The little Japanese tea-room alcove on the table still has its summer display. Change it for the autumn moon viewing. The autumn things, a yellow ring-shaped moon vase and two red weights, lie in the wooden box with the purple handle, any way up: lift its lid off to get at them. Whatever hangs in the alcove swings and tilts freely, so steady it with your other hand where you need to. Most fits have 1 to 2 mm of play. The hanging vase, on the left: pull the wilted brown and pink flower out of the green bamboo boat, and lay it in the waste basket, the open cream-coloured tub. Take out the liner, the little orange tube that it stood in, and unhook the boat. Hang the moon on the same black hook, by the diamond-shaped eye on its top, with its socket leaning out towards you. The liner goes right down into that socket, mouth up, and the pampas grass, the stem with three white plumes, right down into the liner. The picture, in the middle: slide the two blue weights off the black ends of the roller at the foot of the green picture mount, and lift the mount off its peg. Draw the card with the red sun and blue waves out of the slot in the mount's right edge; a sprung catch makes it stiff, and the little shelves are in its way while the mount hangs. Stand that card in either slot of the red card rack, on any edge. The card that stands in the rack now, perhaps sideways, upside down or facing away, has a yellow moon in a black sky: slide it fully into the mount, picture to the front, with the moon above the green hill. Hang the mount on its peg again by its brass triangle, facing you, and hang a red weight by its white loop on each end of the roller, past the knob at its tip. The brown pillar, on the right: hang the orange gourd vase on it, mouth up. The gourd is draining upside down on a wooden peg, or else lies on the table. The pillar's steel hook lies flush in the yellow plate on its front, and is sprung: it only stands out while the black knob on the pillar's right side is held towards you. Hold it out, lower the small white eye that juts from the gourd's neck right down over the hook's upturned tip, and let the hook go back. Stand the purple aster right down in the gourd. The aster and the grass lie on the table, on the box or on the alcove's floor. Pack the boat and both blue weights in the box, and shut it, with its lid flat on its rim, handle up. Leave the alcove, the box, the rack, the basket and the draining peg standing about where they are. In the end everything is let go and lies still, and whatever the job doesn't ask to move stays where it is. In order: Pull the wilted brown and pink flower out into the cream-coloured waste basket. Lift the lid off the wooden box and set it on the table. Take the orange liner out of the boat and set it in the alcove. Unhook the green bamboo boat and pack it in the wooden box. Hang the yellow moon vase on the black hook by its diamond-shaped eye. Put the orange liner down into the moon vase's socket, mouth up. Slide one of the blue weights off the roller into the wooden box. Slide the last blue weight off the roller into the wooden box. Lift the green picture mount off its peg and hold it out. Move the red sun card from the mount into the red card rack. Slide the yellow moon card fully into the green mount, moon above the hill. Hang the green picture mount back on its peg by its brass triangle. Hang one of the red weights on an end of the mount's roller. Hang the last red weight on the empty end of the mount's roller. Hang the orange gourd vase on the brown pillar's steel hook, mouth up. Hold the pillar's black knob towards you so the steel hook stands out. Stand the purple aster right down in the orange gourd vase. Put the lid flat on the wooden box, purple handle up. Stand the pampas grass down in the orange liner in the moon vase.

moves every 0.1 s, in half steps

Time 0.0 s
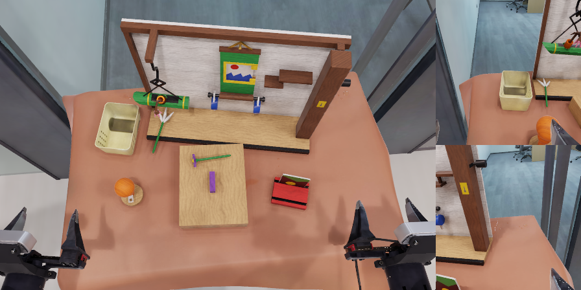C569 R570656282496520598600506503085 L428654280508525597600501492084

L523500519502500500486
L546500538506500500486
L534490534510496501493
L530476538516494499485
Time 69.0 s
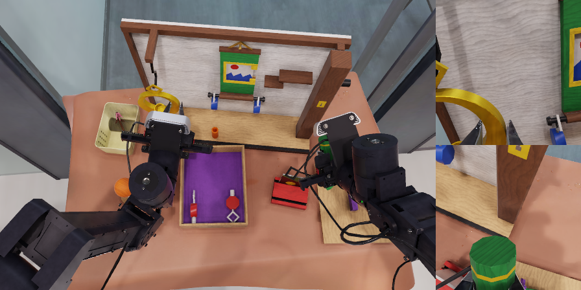C569 R552666310489577562595491529026 L479658335512506599597520487017

L505510514
L503510514
L503512514
L502512508
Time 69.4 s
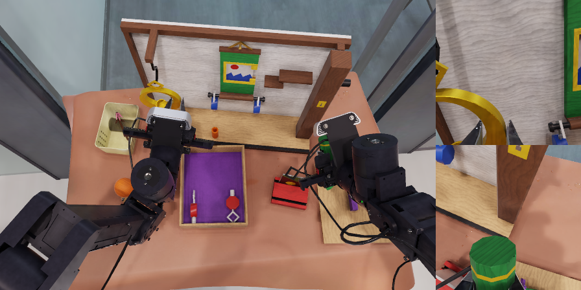C569 R552666310489577562595491529026 L480659337512505599597520487017

L504512508
L503514510
L503514512
L502514508
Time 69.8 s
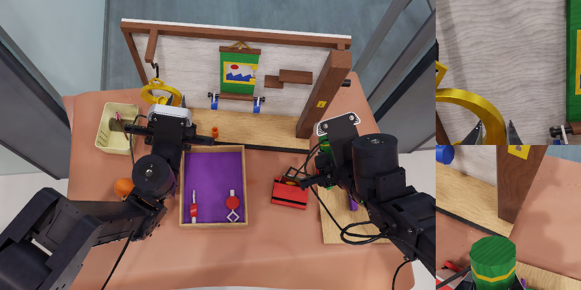C569 R552666310489577562595491529026 L480659339512504599597519487017

L502514504494502502490
L502514500494502502490
L502514500494502502490
L502514500496502504490
L502516500496502504490
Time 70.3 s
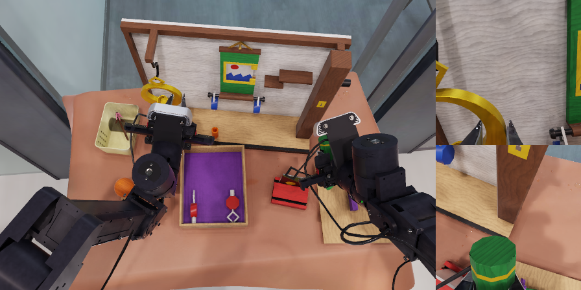C569 R552666310489577562595491529026 L480659339513504599597519487017

L500514500496502504490
L500512500
L500512500
L500512500
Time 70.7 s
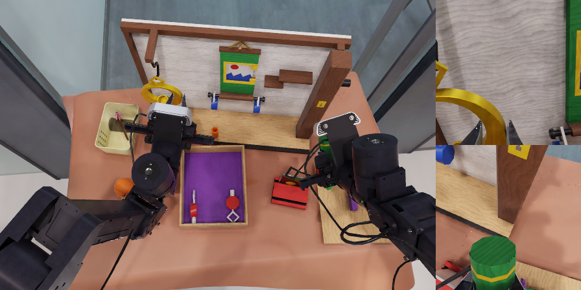C569 R552666310489577562595491529026 L480659339513504599597519486017

L500512498
L500512498
L500510498
L500510498
L500504500
L500498498
L500494498
L500488498
L500488500
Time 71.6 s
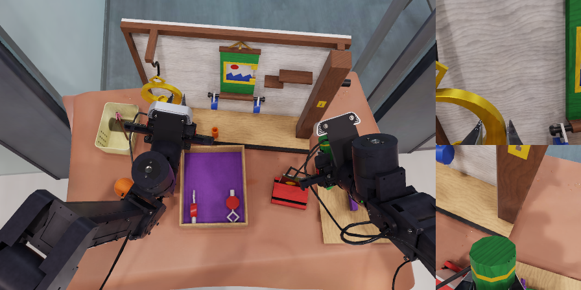C569 R552666310489577562595491529026 L480659339513507599597521485017

L500488500
L500488500
L500488500
L500488500
L500488500
L500488500
L500490500
L500490500
L500490500
L500490500
L500490500
L500490500
L500492500
L500492500
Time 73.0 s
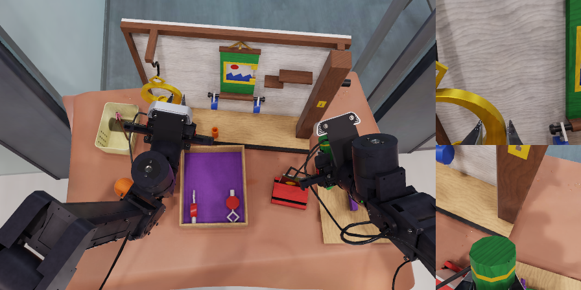C569 R552666310489577562595491529026 L480659339513507599597521485017

L500492500
L500492500
L500494500
L500496500
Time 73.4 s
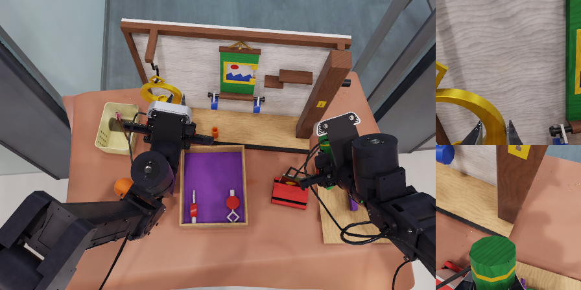C569 R552666310489577562595491529026 L480658339513507599597520485017

hold
hold
hold
L500506502
L500512502
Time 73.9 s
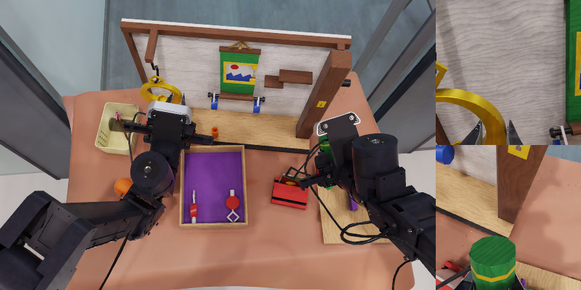C569 R552666310489577562595491529026 L480658339513506599597520486017

L500516502
L502520504
L500514504
L500510502
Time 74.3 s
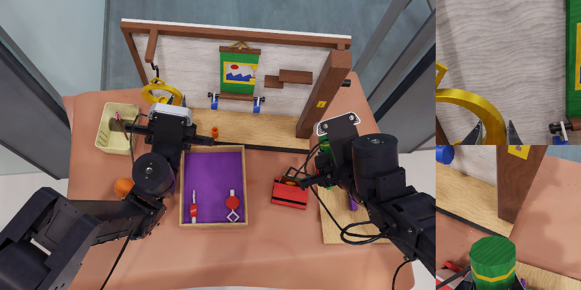C569 R552666310489577562595491529026 L480660339513506599597520486017

L500506502500500502514
L500508502500500502514
L500508502500500502511
L500512502
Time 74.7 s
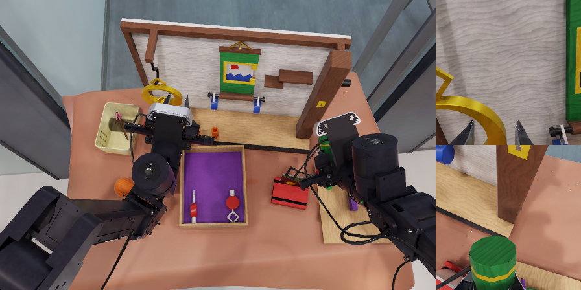C569 R552666310489577562595491529026 L480659339513505599597519486029

L500510502
L500506500
L500506500
L499506482
L496506466
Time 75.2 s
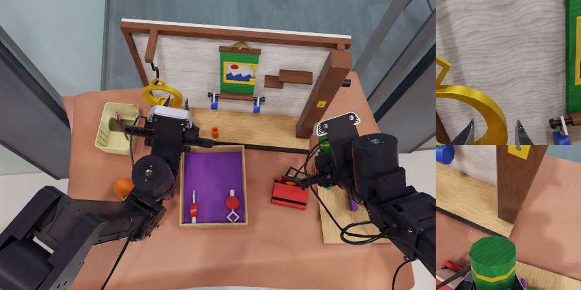C569 R552666310489577562595491529026 L480661339513506599597520486029

L496498456
L494486456
L498498452488502497500
L505512450474504499500
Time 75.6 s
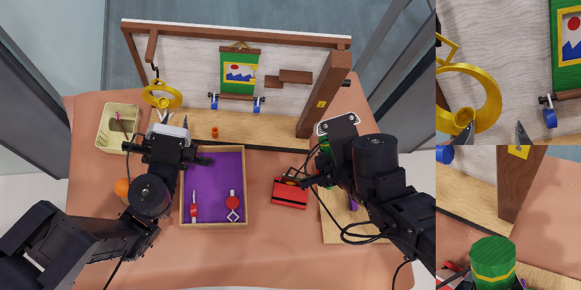C569 R552666310489577562595491529026 L480662329516511598596521482029

L520534463464506498500
L529556477460506500500
L535564490458506502500
L538558496460506502500
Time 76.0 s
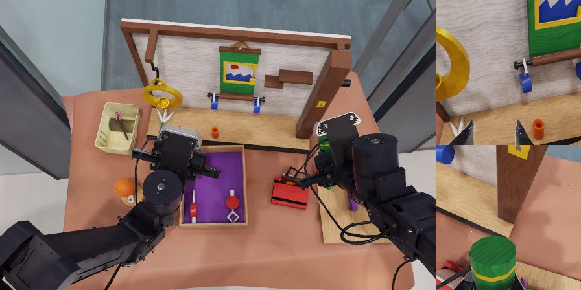C569 R552666310489577562595491529026 L485671325519535592595516474029

L538556500462508500500
L536558502462508500500
L520542501474504501500
L516538503476502501500
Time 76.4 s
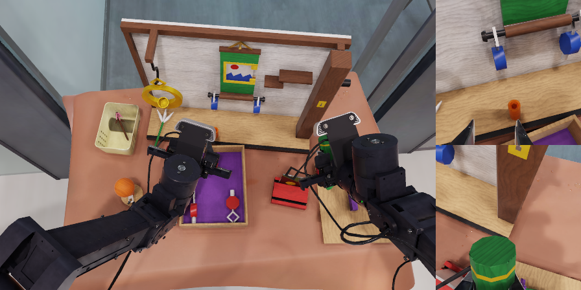C569 R552666310489577562595491529026 L492679326523552582594511467029

L518536509476502501500
L518536507474504501500
L510526501482502501500
L506520502486502499500
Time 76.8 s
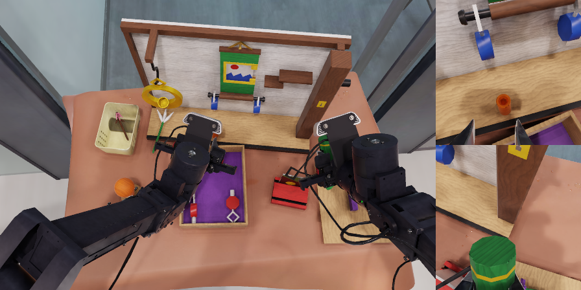C569 R552666310489577562595491529026 L494684327525562575593507463030

L506518508488502499500
L508518508488502499500
L506516506488500501500
L506514504488500501500
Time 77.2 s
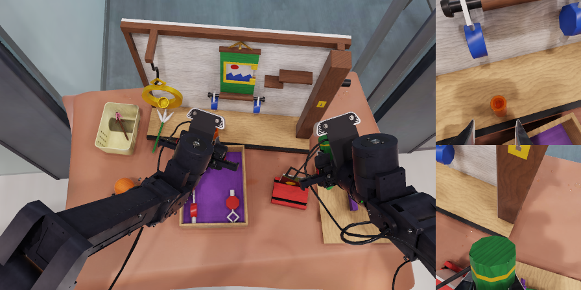C569 R552666310489577562595491529026 L496687329526567570592505461030

L504514506490500499500
L504516506490500499500
L502512504492500500500
L500504500
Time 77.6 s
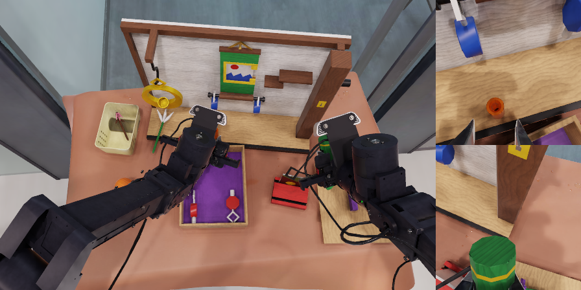C569 R552666310489577562595491529026 L497689330526570566592503461030

hold
hold
hold
hold
L503508512
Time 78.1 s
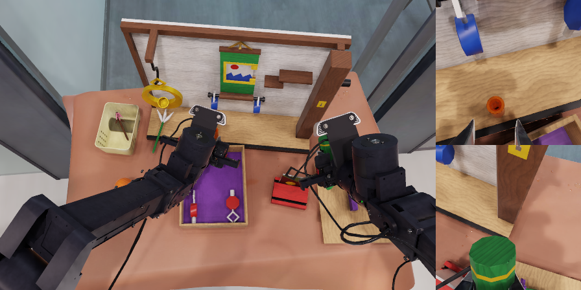C569 R552666310489577562595491529026 L497689331526571566592502461030

L507518522
L505522522
L505518520
L507508518
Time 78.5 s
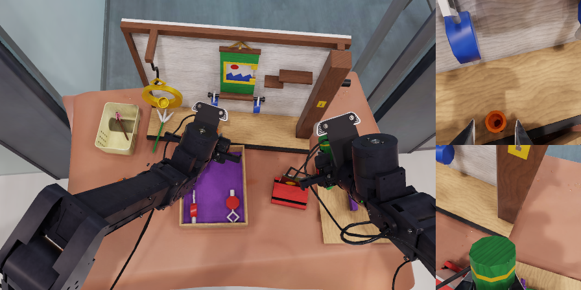C569 R552666310489577562595491529026 L498693334525572565592502461030

L505506514
L503504510
L504502506
L502498504502500500470
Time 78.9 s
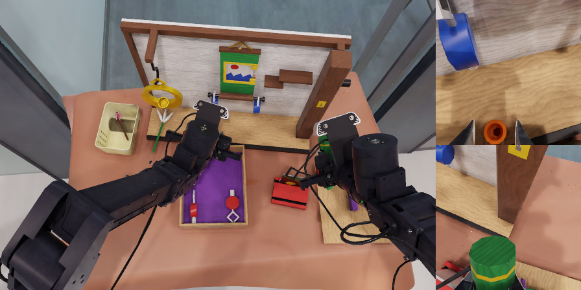C569 R552666310489577562595491529026 L498695336525572565592502462023

L502498504502500500470
L502498504502500500485
L502498502502500500485
L502498502502500500485
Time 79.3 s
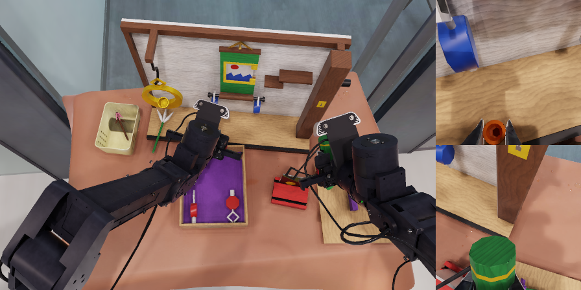C569 R552666310489577562595491529026 L498694336526571565592502462016

L502490500
L500484500
L500468500
L500452500
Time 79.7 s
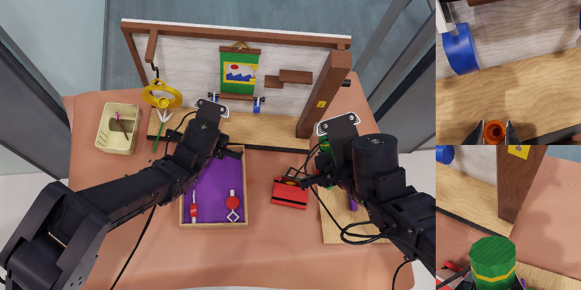C569 R552666310489577562595491529026 L498692336526571565592502462016

L500462500
L500484498
L498500496
hold
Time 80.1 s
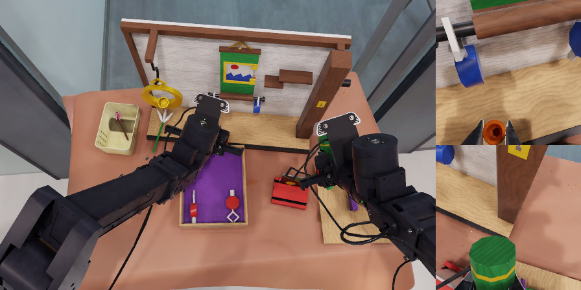C569 R552666310489577562595491529026 L498689336526571566592502462016

hold
hold
hold
hold
L500496500
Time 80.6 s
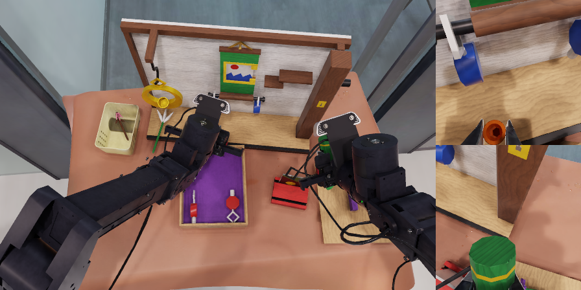C569 R552666310489577562595491529026 L498689336526571565592502461016

hold
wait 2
L484474495506496498490
L470448490514490497490
L452426490522484495490
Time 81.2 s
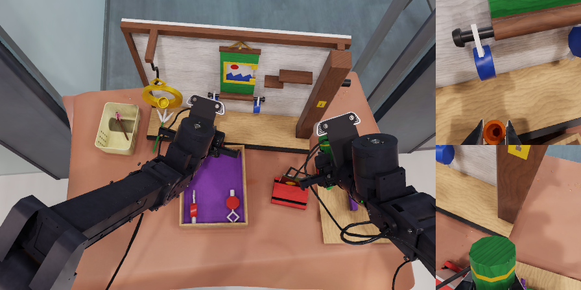C569 R552666310489577562595491529026 L496684334525569568593503463016

L441420487526482493490
L433422485526482491490
L431424486526480491490
L428426490526480491490
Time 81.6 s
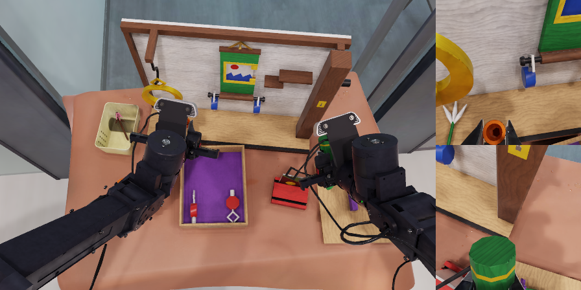C569 R552666310489577562595491529026 L482668330518555582597504475016

L428426494526482493490
L450450507520486495490
L471474517514490497490
L487494515508496498490
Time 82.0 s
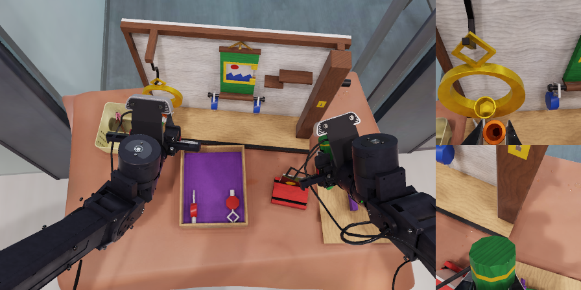C569 R552666310489577562595491529026 L474659331513544589599504484016

L489498513506496498490
L489500513
L487498513504496498490
L489498515504496498490
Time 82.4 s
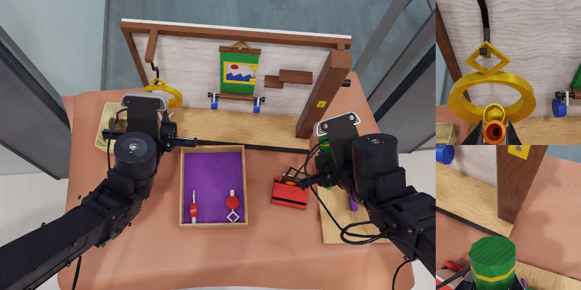C569 R552666310489577562595491529026 L472658333511542590599504486016

L493498512
L498500508
L500500506
L500500506
L500500506
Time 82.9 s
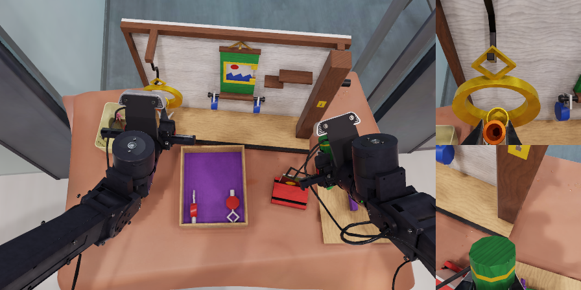C569 R552666310489577562595491529026 L471658333511541590599503486016

L500502504
hold
hold
hold
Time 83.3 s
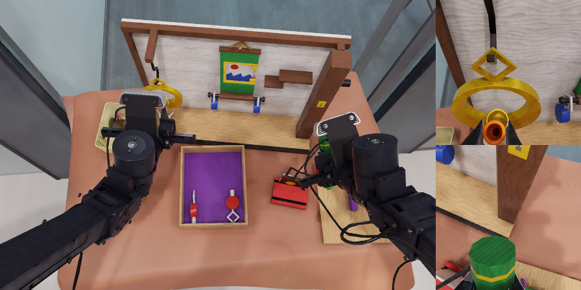C569 R552666310489577562595491529026 L471658334511541591599503487016

hold
L500500506
L501498512502500500490
L501498514
L503498514
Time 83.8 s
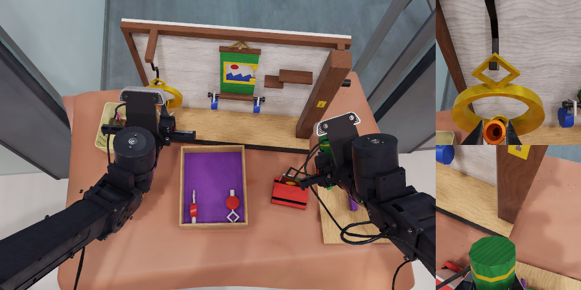C569 R552666310489577562595491529026 L471658336510540591599503488016

L503502510
L504508506
L504510504
L504508504
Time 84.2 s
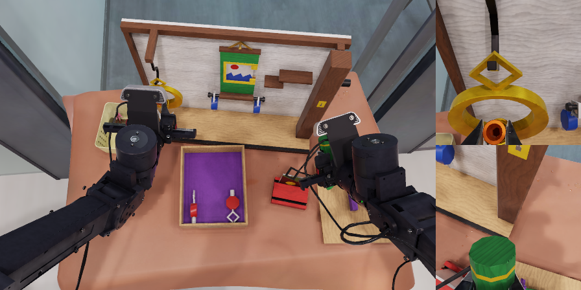C569 R552666310489577562595491529026 L471659337510540591599504488016

L504506504
L504506504
L504510506
L504512506
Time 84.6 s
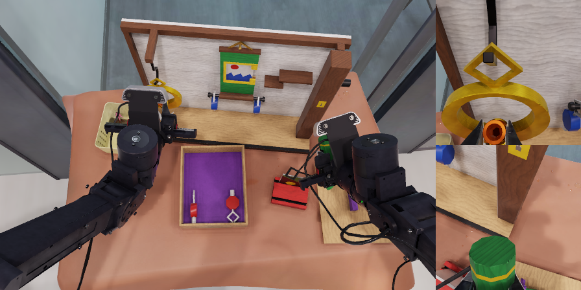C569 R552666310489577562595491529026 L471661338510540591599504488016

L504508504
L504506504
L504508506
L504508504
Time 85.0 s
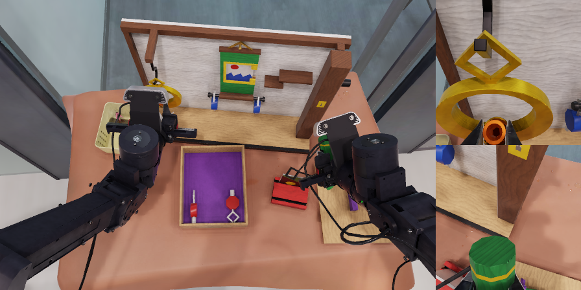C569 R552666310489577562595491529026 L471663339510540591599504488016

L504502500
L502502498
L502504498
L502502498
L502502498
L502504498
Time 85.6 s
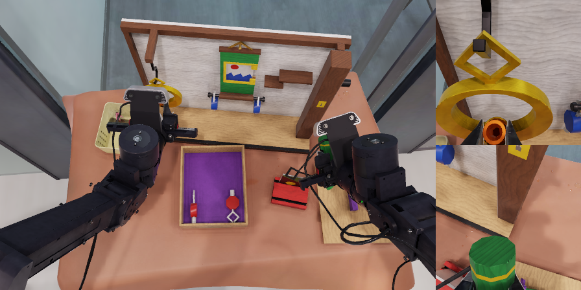C569 R552666310489577562595491529026 L471663339510539591599503488016

hold
hold
R474502501494488492490 L500502500500502502514
R450502501489476485490 L500502500500502502513
R436506499487468481490 L500502498498500502510
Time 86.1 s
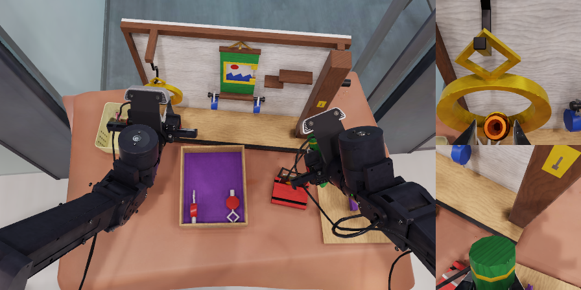C569 R547666311487579560593488536026 L471663339511539591599504487027

R440512497487468479490
R440516497485468477490 L497490472
R442516497487468477490 L495476446
R468512496491480484490 L496478460
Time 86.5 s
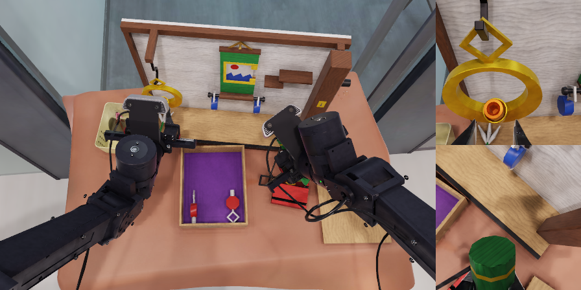C569 R534667312485585550581481556026 L471662334512541590599505485027

R470512496491480484490 L486476465504498498500
R458514500489474481490 L474474457506498498500
R446518497487470481490 L466456454508498498500
R450520495487472481490 L460446460510498499500
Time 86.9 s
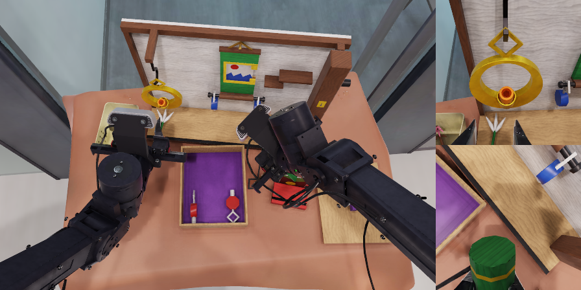C569 R525670313487590542568477570026 L467655325512537592599504486027

R466516494491478484490 L465458470508498500500
R466516494491478484490 L461466472506498500500
R462516498489476483490 L456464468504498500500
R468514496491478486490 L463464474504500500500
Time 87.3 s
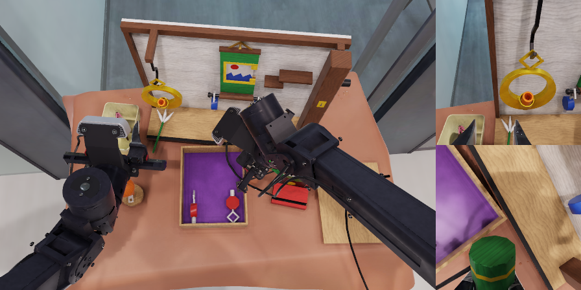C569 R517672314489593535555476580026 L459647319510532594599503488027

R464518494489476483490 L467468476504500502500
R454520498487470479490 L463470472504502502500
R446526497485466477490 L475478483
R450528493485466475490 L492494494
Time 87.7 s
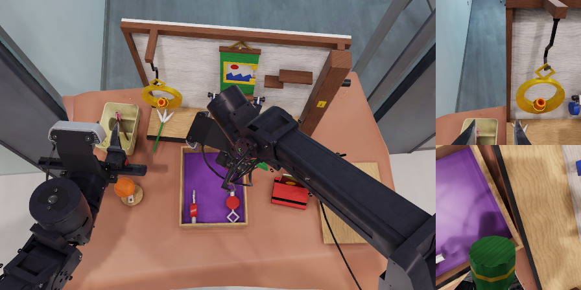C569 R506675316493596527536477590026 L453641315510529595599504488027

R454530494485466475490 L502506498
R454530494485466475490
R478520491489478483490
R485520489491482486490
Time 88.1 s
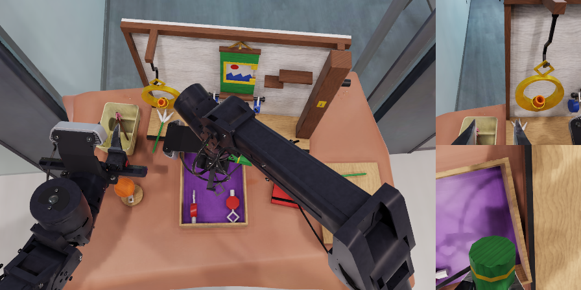C569 R497680316499598520517480597026 L453642315511530595599504488027

R480518495491480484490
R478524495491480484490
R491518488491486488490
R499514490493488490490
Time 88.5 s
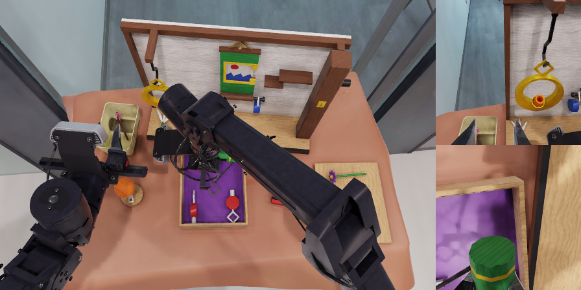C569 R493684317504599517506483598026 L453642315511530595599504488027

R500514494495488490490
R500518492495488490490
R501518490493490490490
R498512492494490492490
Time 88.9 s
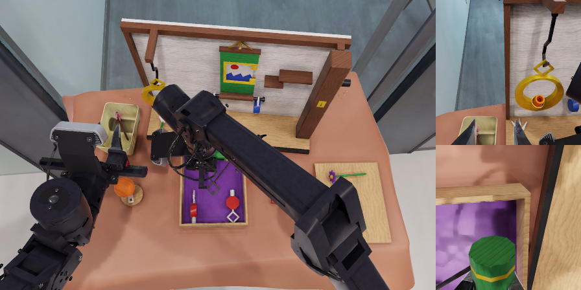C569 R491687317506599515500485599026 L453642315511530595599504487027

R500514492495490490490
R500514492495490490490
R504510490494492492490
R506504490494496494490
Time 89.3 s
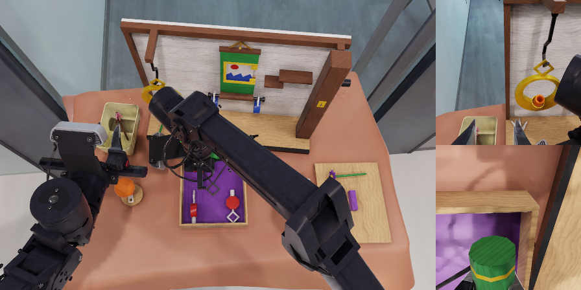C569 R490689317509599514495487599026 L453642315511530595599504487027

R506500492
R508500490
R508500490
R508500492
